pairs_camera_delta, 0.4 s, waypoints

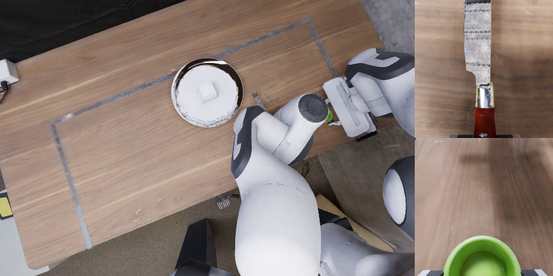R 421 -83 800, -46 31 84, -39 -91 12, 48. L 233 -30 778, 0 13 99, 90 -42 5, 15. Camera 817, 0 -12 -99

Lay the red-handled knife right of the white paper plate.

R: position x=+0 y=+0 z=+0 grip=-4 | L: position x=+10 y=-6 z=+17 rotation rx=-0.1 ry=+0.1 rz=+2.3 grip=-4
